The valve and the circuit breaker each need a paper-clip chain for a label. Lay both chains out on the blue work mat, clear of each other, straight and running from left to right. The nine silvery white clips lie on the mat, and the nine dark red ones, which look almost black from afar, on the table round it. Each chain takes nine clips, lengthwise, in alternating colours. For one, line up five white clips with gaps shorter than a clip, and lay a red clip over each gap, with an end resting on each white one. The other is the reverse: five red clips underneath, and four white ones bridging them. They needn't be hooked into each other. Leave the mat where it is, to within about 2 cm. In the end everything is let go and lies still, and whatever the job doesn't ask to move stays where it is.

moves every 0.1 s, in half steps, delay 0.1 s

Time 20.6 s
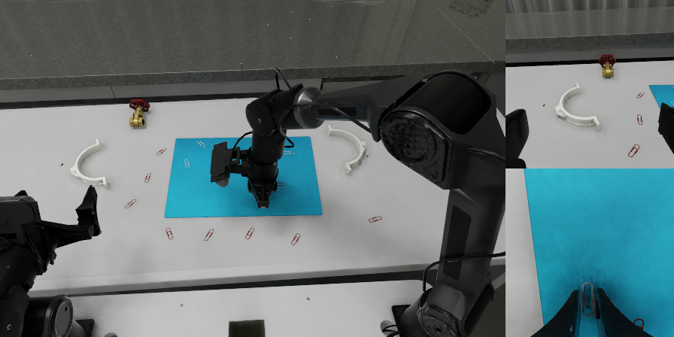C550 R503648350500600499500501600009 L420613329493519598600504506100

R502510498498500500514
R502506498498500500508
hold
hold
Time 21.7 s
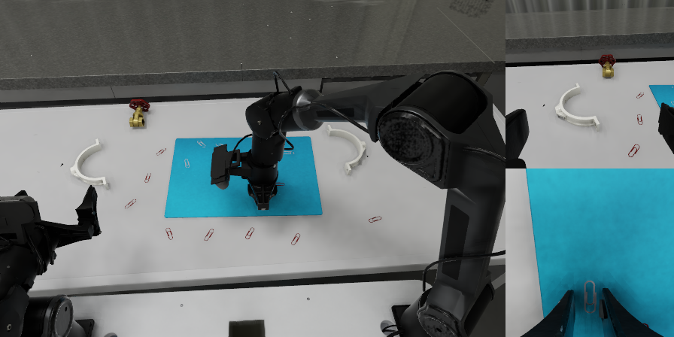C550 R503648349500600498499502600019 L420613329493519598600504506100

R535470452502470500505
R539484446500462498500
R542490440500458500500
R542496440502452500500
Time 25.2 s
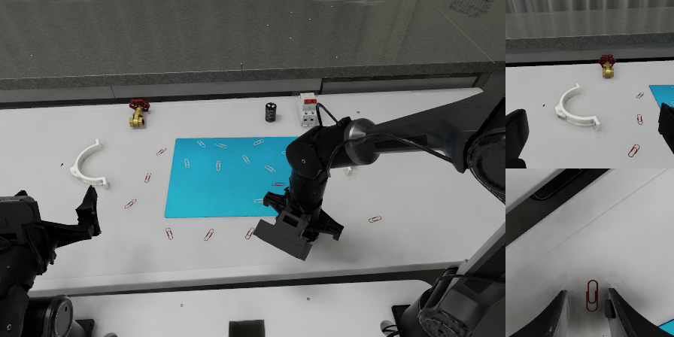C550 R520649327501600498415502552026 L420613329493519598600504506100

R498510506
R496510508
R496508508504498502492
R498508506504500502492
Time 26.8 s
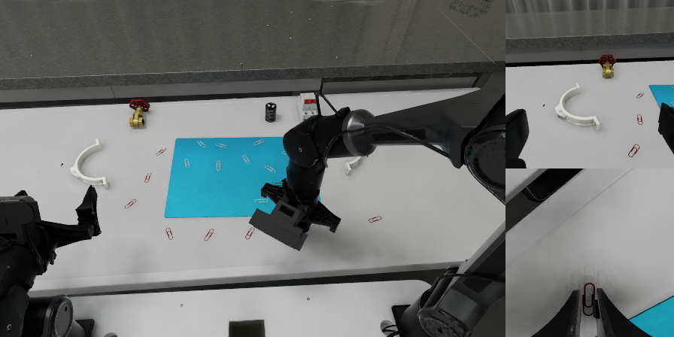C550 R518645331501600498418502557008 L420613329493519598600504506100

R472468560502526500492
R470470568502532500492
R468470570504532502492
R467472574504540502492
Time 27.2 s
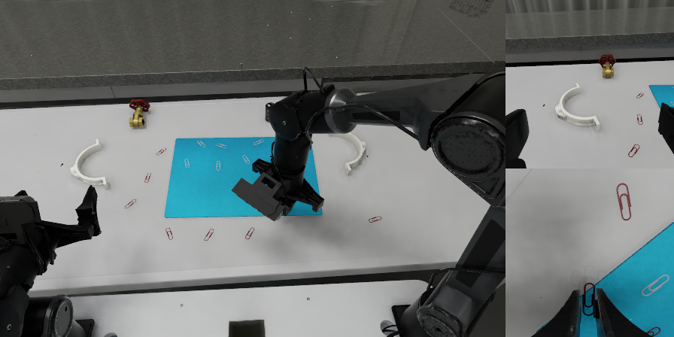C550 R514642339501600497426503567008 L420613329493519598600504506100

R467474574504542502492
R474476559504534502492
R477478553506534504492
R479478549506534504492
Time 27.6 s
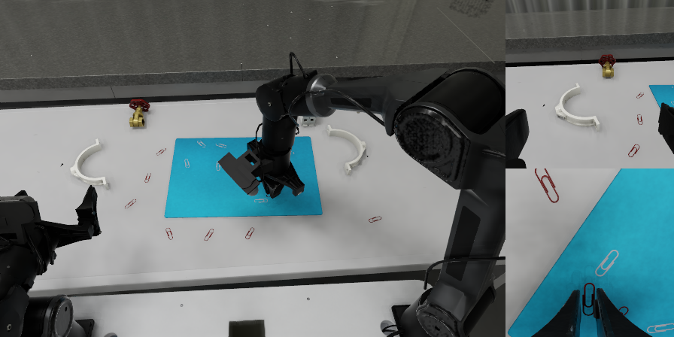C550 R508642350502600496443504582008 L420613329493519598600504506100

R479476547506534504492
R481476543506534504492
R484476537506532504492
R486476533508530504492
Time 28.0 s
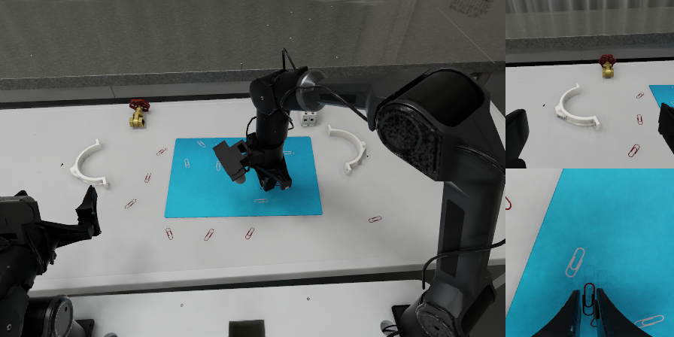C550 R506644355502600495458505591008 L420613329493519598600504506100

R488472531508526504492
R488474529508528504492
R488474529508534504492
R488474525508534504492
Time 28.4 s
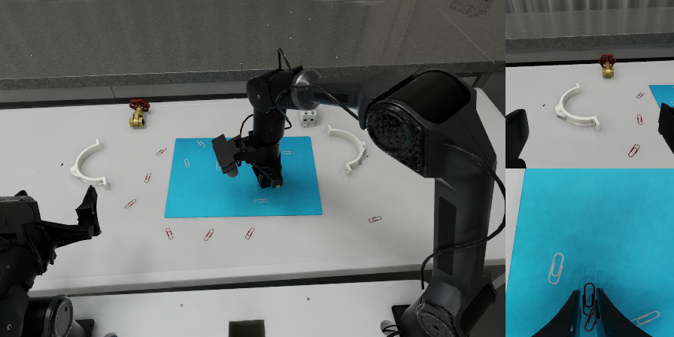C550 R504645357502600495472506596008 L420613329493519598600504506100

R491474523510540507492
R491474521510546507492
R491472521510534507492
R493470520510520507492
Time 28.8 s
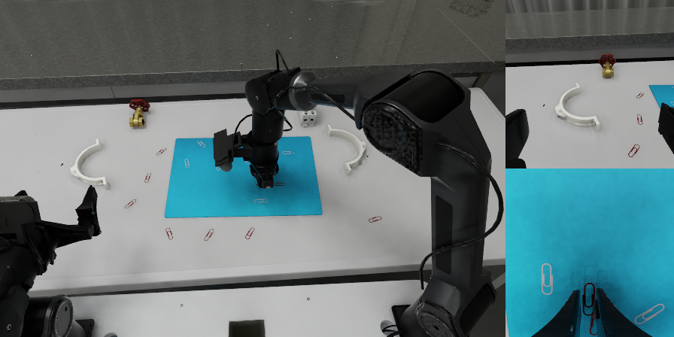C550 R504646358503600494490506599008 L420613329493519598600504506100

R493470518510508507492
R493470518512504507492
R493470518512502507492
R493470518512502507492
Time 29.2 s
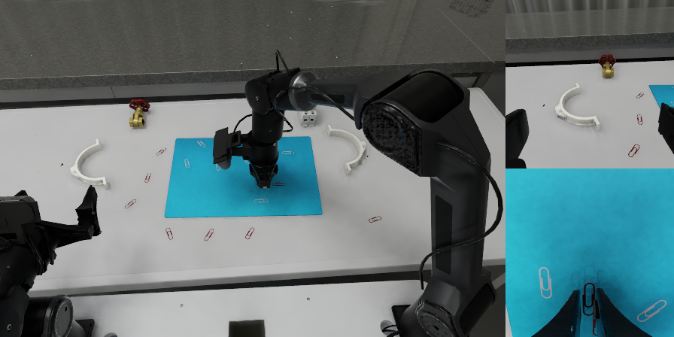C550 R504646359503600494498506600008 L420613329493519598600504506100

R493470516510502507492
R493474512508500506492
R495482510506500504492
R496490508
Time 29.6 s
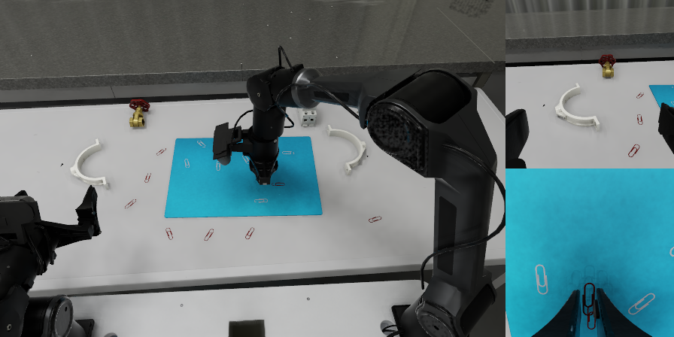C550 R504644360501600497499503600008 L420613329493519598600504506100

R496494504
R498496502
hold
hold
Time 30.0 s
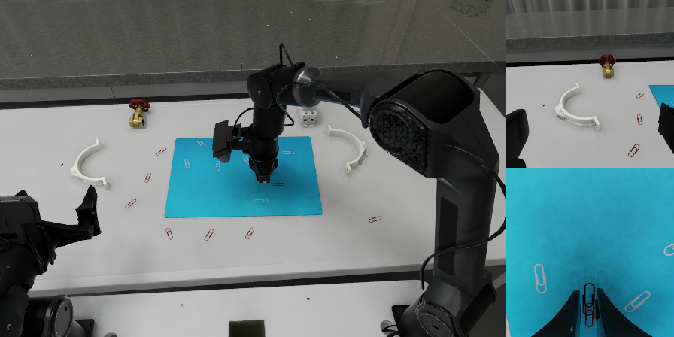C550 R503643360501600498499502600008 L420613329493519598600504506100

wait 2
R500512502
R498520502
R498524502
R502530498
R504536494
R504538492496500496492
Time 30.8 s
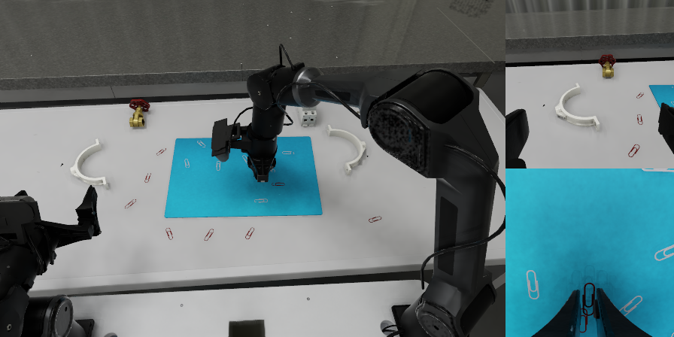C550 R502644362499600500499500600008 L420613329493519598600504506100

R504532492494500496492
R504530492
R504530492
R504526492
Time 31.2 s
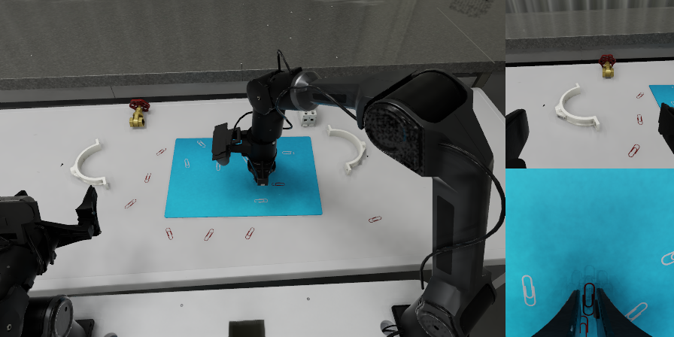C550 R502646362499600500499500600008 L420613329493519598600504506100

R504522492
R505520490
R505520490
R505520490
R507520490
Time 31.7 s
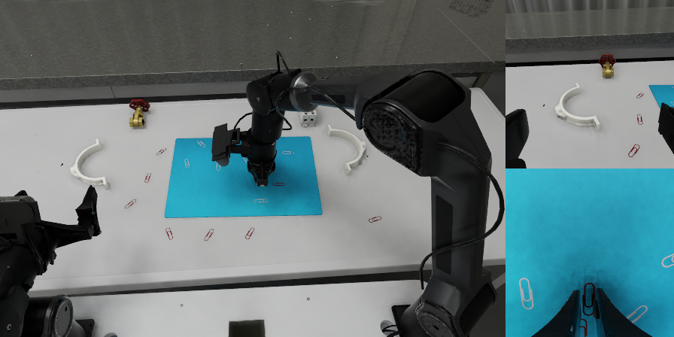C550 R502647362499600500499500600008 L420613329493519598600504506100

R504516492
R502508496
hold
hold
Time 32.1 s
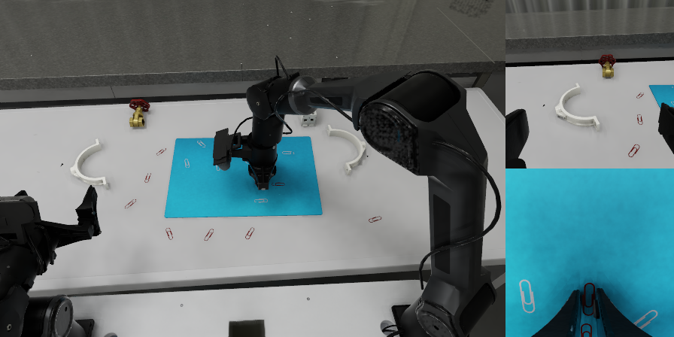C550 R503649361501600498499502600008 L420613329493519598600504506100

hold
R500500498500500500514
R500500500500500500508
hold
hold
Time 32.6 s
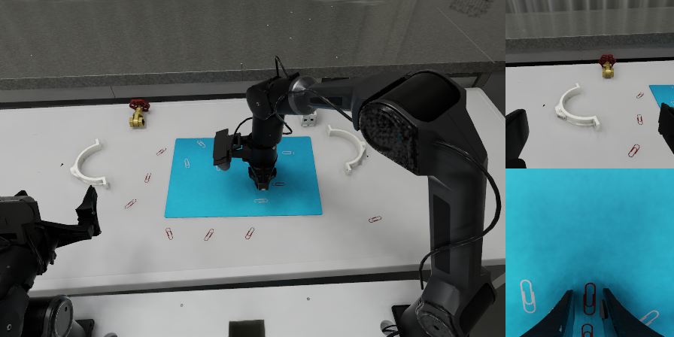C550 R503649361501600498499502600017 L420613329493519598600504506100

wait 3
R500484500
R500468500
R507460516502514502511
R516454533502530502511
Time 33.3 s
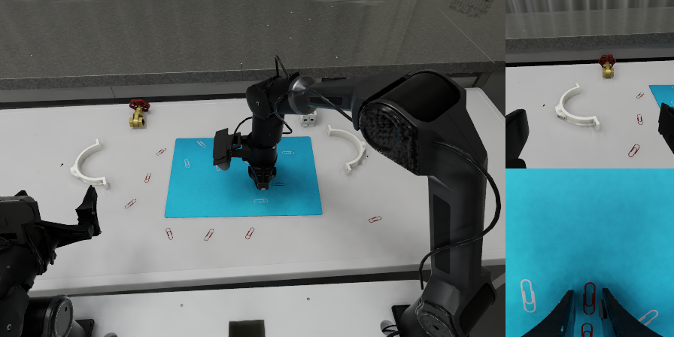C550 R503649361501600498500502600019 L420613329493519598600504506100

R522460541502542502505
R523470542500544502500
R516480529500532500500
R513490523500530500500
